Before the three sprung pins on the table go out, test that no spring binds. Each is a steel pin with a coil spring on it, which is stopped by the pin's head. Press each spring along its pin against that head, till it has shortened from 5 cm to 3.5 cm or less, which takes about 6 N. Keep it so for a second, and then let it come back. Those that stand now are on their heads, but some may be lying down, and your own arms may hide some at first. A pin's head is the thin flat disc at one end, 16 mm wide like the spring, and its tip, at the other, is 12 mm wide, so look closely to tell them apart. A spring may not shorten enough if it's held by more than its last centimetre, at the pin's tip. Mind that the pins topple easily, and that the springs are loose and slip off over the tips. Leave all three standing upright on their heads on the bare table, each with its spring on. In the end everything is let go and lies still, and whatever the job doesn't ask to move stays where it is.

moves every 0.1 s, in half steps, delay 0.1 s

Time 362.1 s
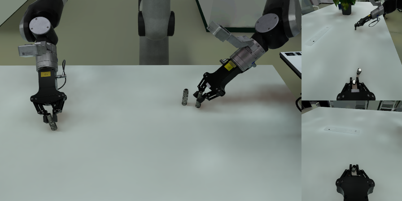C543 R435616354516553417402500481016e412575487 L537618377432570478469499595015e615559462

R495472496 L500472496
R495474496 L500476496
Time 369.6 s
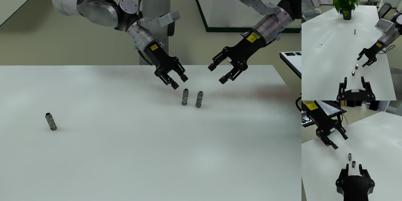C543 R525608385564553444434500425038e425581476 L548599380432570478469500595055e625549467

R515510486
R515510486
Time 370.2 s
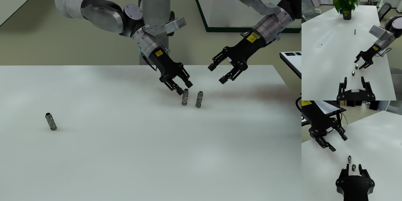C543 R529611381564553444434500425036e429582473 L548599380432570478469500595055e625549467

R507504493
R509506492
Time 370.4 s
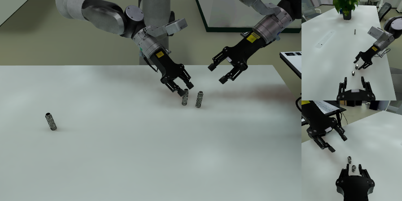C543 R529612381564553444434500425036e429582472 L548599380432570478469500595055e625549467

R506504494500500500464
R501500497500500500464
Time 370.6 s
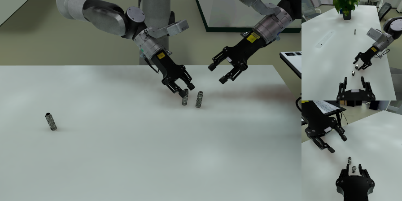C543 R530612380564553444434500425030e430583472 L548599380432570478469500595055e625549467

R499500498500500500476
R499500498500500500486
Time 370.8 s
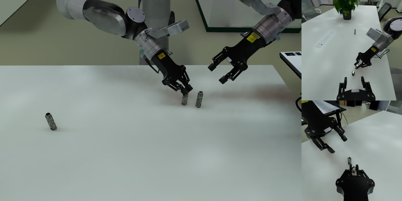C543 R530612380564553444434500425015e430583471 L548599380432570478469500595055e625549467

R499500498500500500486
R499500498500500500486
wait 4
R500510500
R500516500
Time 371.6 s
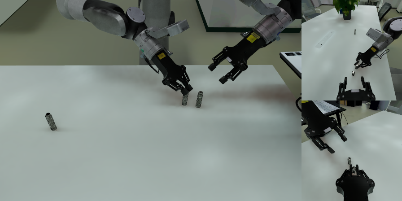C543 R530613380564553444434500425015e430583471 L548599380432570478469500595055e625549467

R500514500
R499514503
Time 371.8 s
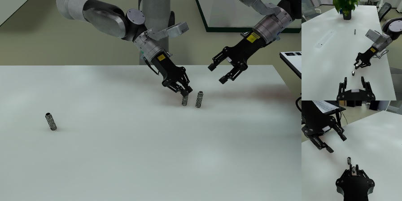C543 R530614379564553444434500425015e430583471 L548599380432570478469500595055e625549467

R499518503
R499520503
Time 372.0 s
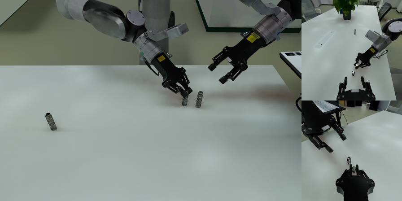C543 R530614379564552444434500425015e430583471 L548599380432570478469500595055e625549467

R500520504
R499520505
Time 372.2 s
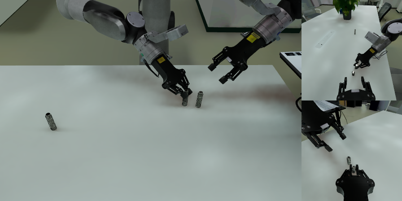C543 R530615379564552444434500425015e430583471 L548599380432570478469500595055e625549467

R499516505
R499514505
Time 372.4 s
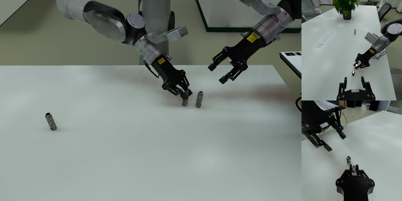C543 R530616379564552443434500425015e431583471 L548599380432570478469500595055e625549467

R499512505
R499512505
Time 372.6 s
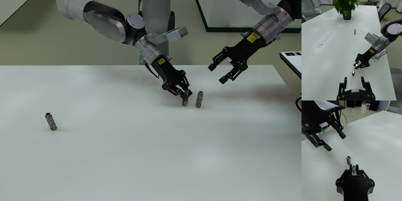C543 R530616379564552443434500425015e431583471 L548599380432570478469500595055e625549467

R499512505
R499512505
R499510505
R499508505
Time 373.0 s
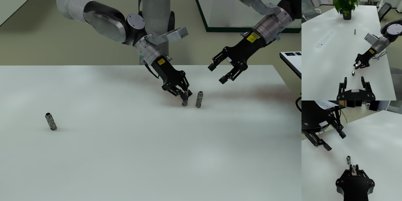C543 R530617379564552444434500425015e431583472 L548599380432570478469500595055e625549467

R500506504
R499504503
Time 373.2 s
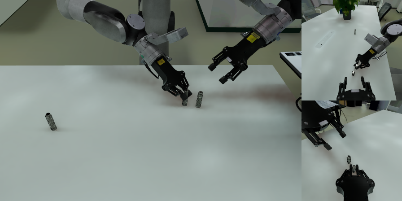C543 R530617379564552444434500425015e431583472 L548599380432570478469500595055e625549467

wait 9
R499494503
R499486503
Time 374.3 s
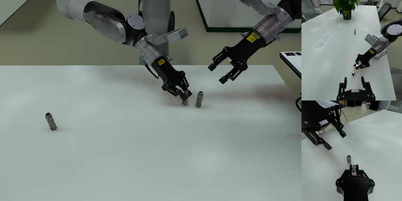C543 R530617379564552444434500425015e431583472 L548599380432570478469500595055e625549467

R500478500
R498474497
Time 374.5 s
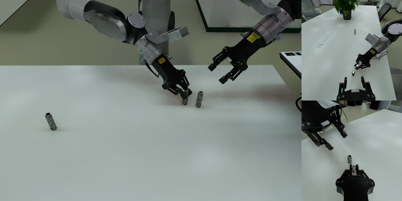C543 R531616380564553444434500425015e431583472 L548599380432570478469500595055e625549467

R499474494
R498474492
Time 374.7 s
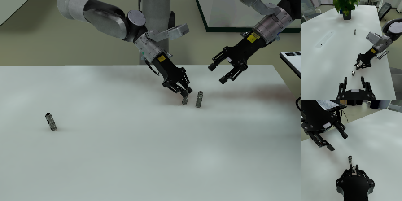C543 R531615381564554445435500424015e431583472 L548599380432570478469500595055e625549467

R499480491
R498484489
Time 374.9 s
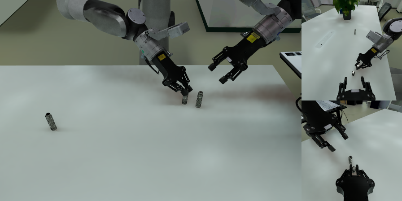C543 R531614381564554445435500424015e430583472 L548599380432570478469500595055e625549467

R498486489
R498486489
R498486489
R498486489
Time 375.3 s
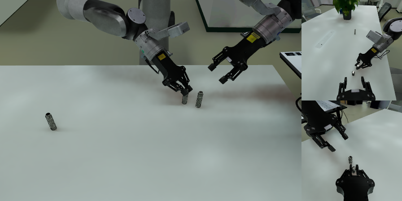C543 R531614381564554445435500424015e430583472 L548599380432570478469500595055e625549467

R500488493
R500490496
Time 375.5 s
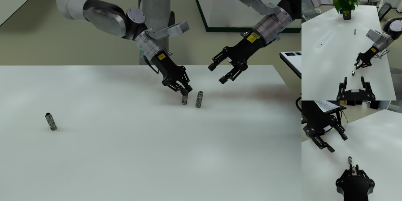C543 R530613380564554445434500425015e430583471 L548599380432570478469500595055e625549467

R501494497
R501496497
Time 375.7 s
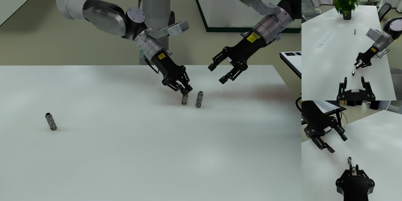C543 R530613380564553444434500425015e430583471 L548599380432570478469500595055e625549467

hold
hold
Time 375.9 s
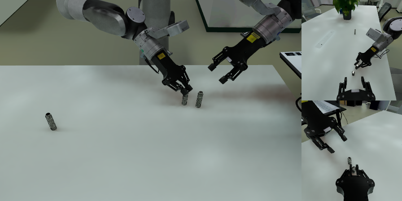C543 R530612380564553444434500425015e430583471 L548599380432570478469500595055e625549467

hold
R500498500500500500514
R500498500500500500513
R500500500500500500511
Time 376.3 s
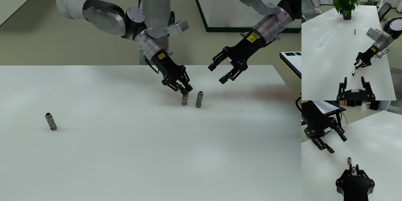C543 R530612380564553444434500425020e430583471 L548599380432570478469500595055e625549467

hold
hold
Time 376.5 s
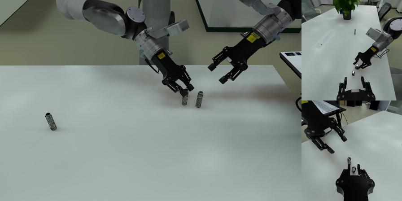C543 R530612380564553444434500425026e430583471 L548599380432570478469500595055e625549467

hold
hold
R498498504500500500528
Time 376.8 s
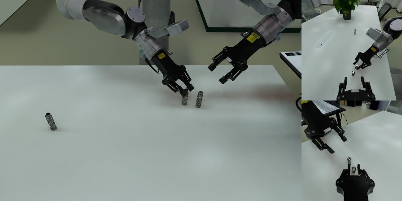C543 R530612380564553444434500425027e430583471 L548599380432570478469500595055e625549467

R496496505500500500528
R485490514500500500519
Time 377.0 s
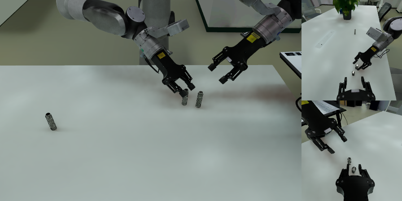C543 R530612380564553444434500425035e430583471 L548599380432570478469500595055e625549467

R478484521500500500505
R471470525
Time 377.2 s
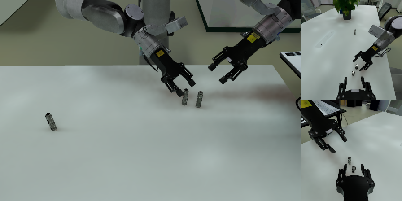C543 R529610381564552444434500425054e429582473 L548599380432570478469500595055e625549467

R469458526
R472452524
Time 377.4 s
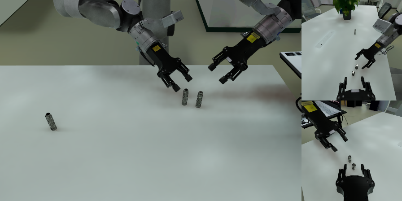C543 R526606384564553444434500425055e426582474 L548599380432570478469500595055e625549467

R478450521
R483464515
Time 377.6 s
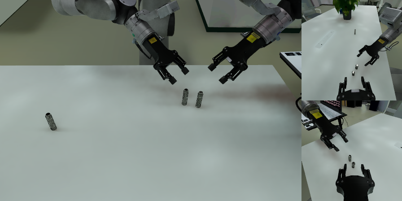C543 R523601386564553444434500425055e424581476 L548599380432570478469500595055e625549467

R489476509
R494492506
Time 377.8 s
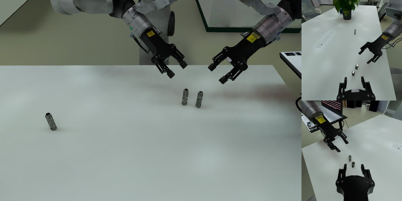C543 R522598387564552444434500425055e423581476 L548599380432570478469500595055e625549467

R497498502
R498504501
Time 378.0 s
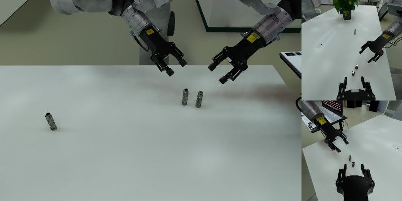C543 R522597387564552444434500425055e422580477 L548599380432570478469500595055e625549467

hold
hold
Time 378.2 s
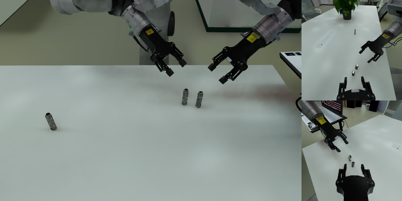C543 R522597387564552444434499425055e422580477 L548599380432570478469500595055e625549467

hold
hold
